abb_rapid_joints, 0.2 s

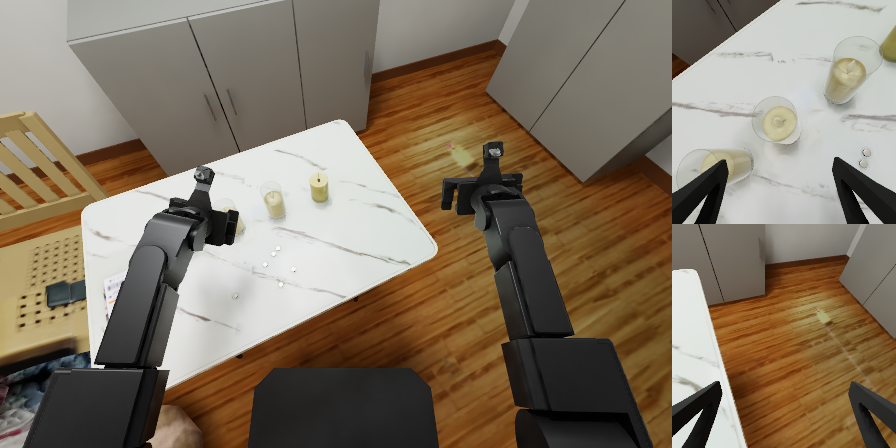R joints -6 8 0 -86 -1 1 34, 613 -264 177, 85 -7 -53, 0 -99 12, 99. L joints 1 -14 0 92 4 -8 -52, 546 279 146, 66 3 -75, -15 -97 -18, 78. Torso joints 0. Base. Camera 217 23 686, 50 0 -87, 0 -100 0
T_ROB_R: MoveAbsJ [-6.4,8.0,-0.1,-85.7,-1.0,0.7,34.2], vmax, fine, tool0;
T_ROB_R: g_MoveTo 99.2;
T_ROB_L: MoveAbsJ [1.1,-14.0,-0.5,92.0,4.1,-8.4,-51.6], vmax, fine, tool0;
T_ROB_L: g_MoveTo 78.3;
Set_torso [0.0];
Set_base [0.0,0.0,0.0];

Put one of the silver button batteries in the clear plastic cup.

T_ROB_L: MoveAbsJ [-0.4,-15.8,-1.4,93.8,6.5,-11.6,-57.7], vmax, fine, tool0;
T_ROB_L: g_MoveTo 67.5;
Set_base [-0.1,0.1,0.0];
